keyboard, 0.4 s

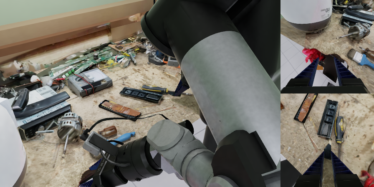R 144 595 831, -49 87 6, 13 0 99, 24. L -143 577 422, -78 59 22, 28 1 96, 55. Camera 637, 0 59 81, 100 0 0

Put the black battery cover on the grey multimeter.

R> a27 r9 w42 i1 e3 j1 x24
